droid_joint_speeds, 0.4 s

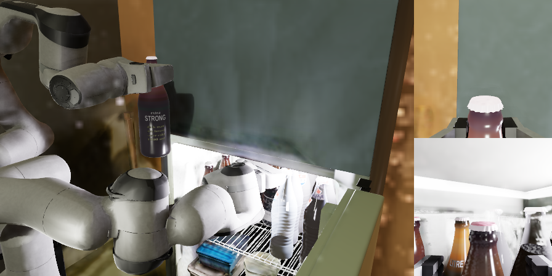R joints 120 -92 -99 -98 159 145 154, 781 -132 234, 100 8 5, 8 -100 1, 76. L joints -35 -20 -29 -128 83 85 -65, 353 -127 594, 82 57 8, 57 -82 0, 29. Camera 84 -994 684, 43 85 -31, 89 -45 0

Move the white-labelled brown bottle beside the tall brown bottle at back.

[0.00, 0.01, 0.00, 0.00, 0.00, 0.00, 0.00, 0.00, 0.00, 0.00, 0.00, 0.00, 0.00, 0.00, 0.00, 1.00]
